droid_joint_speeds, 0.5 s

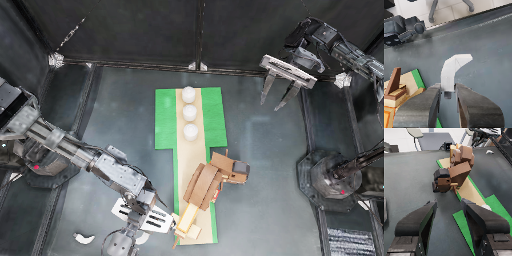R joints -58 -1 14 50 111 -133, 128 -210 261, -79 37 -49, 32 93 18, 35. L joints -21 11 12 -17 60 91, -208 98 107, -30 -2 -95, 25 96 -10, 15. Camera -260 -17 867, 44 2 -90, 8 -100 1

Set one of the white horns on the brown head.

[0.12, 0.18, -0.35, 0.03, -0.19, 0.13, 0.43, 0.40, -0.16, 0.07, -0.36, 0.07, 0.05, 1.00]
